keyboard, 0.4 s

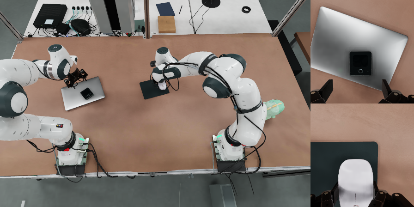R 57 1158 738, 1 100 -2, 95 -1 30, 62. L -516 1049 655, 0 100 0, 74 0 67, 89. Camera 1208, 1 90 44, 100 -1 0

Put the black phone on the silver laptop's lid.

R> f19 x40
